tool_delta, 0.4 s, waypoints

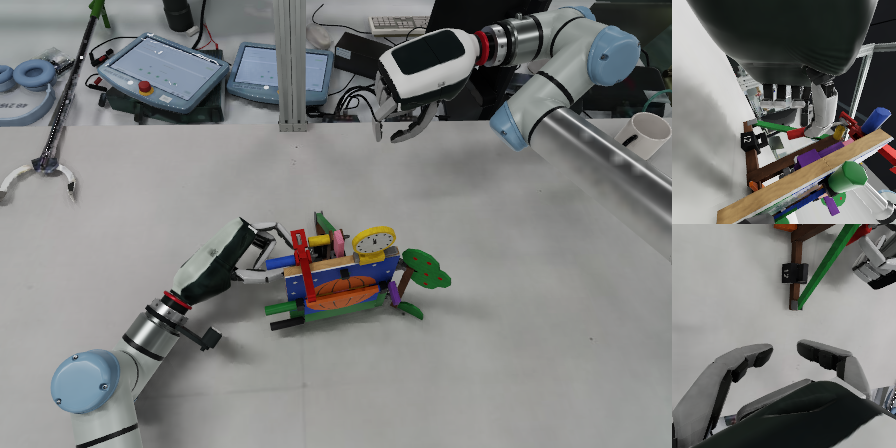R 116 579 539, -37 90 -24, -89 -42 -20, 26, tips 25 109 203, 29 147 205, 11 102 144, -14 105 142, -31 108 141. L -39 666 348, 100 3 -3, 3 -15 99, 12, tips -27 106 206, -30 133 209, -15 98 148, 10 103 143, 26 109 141. Camera 804, 4 85 52, 100 -4 0

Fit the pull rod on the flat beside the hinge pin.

R500500500500500500505t500501499i500499500r500500500 L497500499500500500488t500499500i500501500m500500500r500500500l500500500
